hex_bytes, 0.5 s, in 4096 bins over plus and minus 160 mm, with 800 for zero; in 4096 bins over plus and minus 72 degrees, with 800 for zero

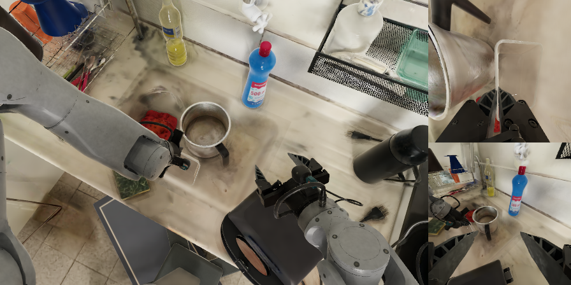R 132 580 175, -30 54 79, 94 1 35, 78. L -113 798 277, 19 91 36, -44 41 -80, 1. Camera 867, 0 93 36, 100 0 0

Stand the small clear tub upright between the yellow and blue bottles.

8008008008008008000BA80570961D8007FF813FFF
